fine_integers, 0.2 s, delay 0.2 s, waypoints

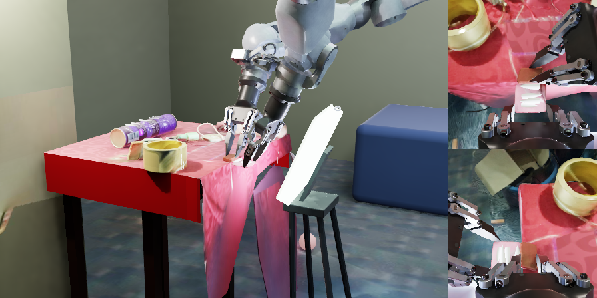R 549 103 14, 2 53 -84, 100 -4 0, 24. L 496 111 7, 44 -1 -90, -3 -100 0, 50. Camera -10 1180 347, 46 -85 -26, -88 -47 0
54868,10277,1379,-19467,-18629,-5622,2359,49608,11142,678,30565,-518,7020,4954

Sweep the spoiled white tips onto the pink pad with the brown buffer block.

54069,10163,1281,-19384,-18706,-5639,976,49601,11061,692,30555,-471,6978,3570
